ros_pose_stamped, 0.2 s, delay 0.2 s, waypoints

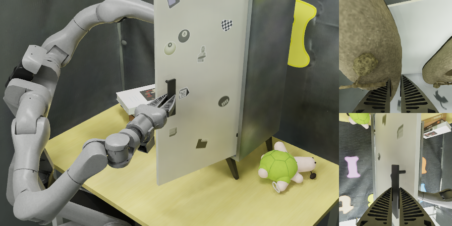R 466 -167 522, 46 89 1, -89 46 -1, 16. L 750 247 404, 56 44 -71, -62 78 -1, 25. Camera 441 -1708 1419, 1 85 -53, 100 -2 0
right_pose: {position: {x: 0.4658, y: -0.1671, z: 0.5221}, orientation: {x: -0.369, y: 0.601, z: 0.367, w: 0.607}}
right_gripper: {position: 0.0162}
left_pose: {position: {x: 0.7505, y: 0.2471, z: 0.4038}, orientation: {x: -0.307, y: 0.872, z: 0.122, w: 0.363}}
left_gripper: {position: 0.0249}

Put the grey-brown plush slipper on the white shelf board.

right_pose: {position: {x: 0.4683, y: -0.1689, z: 0.5191}, orientation: {x: -0.366, y: 0.607, z: 0.364, w: 0.604}}
right_gripper: {position: 0.0108}
left_pose: {position: {x: 0.7728, y: 0.2730, z: 0.3937}, orientation: {x: -0.294, y: 0.876, z: 0.120, w: 0.364}}
left_gripper: {position: 0.0000}
